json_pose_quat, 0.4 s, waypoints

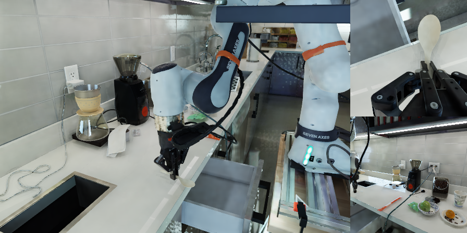R 396 346 36, -6 -3 -100, 34 94 -5, 9. Camera 113 935 491, 40 -84 -36, -90 -43 0
{"arm": {"position": [0.396, 0.346, 0.036], "rotation": [0.029, -0.172, -0.984, 0.020], "gripper": 0.009}}

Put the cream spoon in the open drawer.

{"arm": {"position": [0.314, 0.265, 0.044], "rotation": [0.040, -0.500, -0.864, 0.038], "gripper": 0.000}}
